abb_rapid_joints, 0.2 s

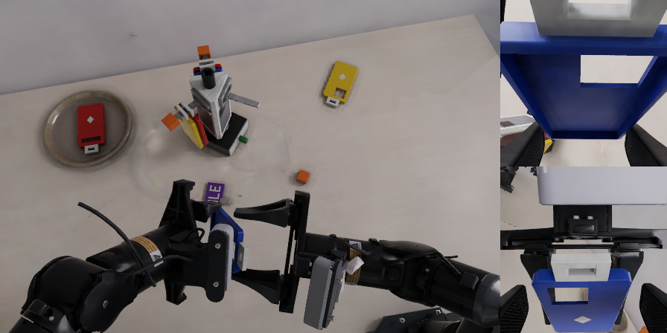R joints 32 75 -27 -40 -48 -6, 204 6 278, 36 93 -4, 78 -28 56, 79. L joints -39 77 -57 -22 39 91, 245 44 239, 35 -54 -77, -78 28 -56, 59. Camera 116 11 764, 37 -8 -92, -21 -98 0
T_ROB_R: MoveAbsJ [31.8,75.4,-26.7,-40.4,-48.1,-5.8], vmax, fine, tool0;
T_ROB_R: g_MoveTo 79.5;
T_ROB_L: MoveAbsJ [-38.7,77.5,-57.1,-22.4,39.4,91.4], vmax, fine, tool0;
T_ROB_L: g_MoveTo 59.3;

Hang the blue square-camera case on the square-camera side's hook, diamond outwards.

T_ROB_R: g_MoveTo 39.9;
T_ROB_L: g_MoveTo 18.0;
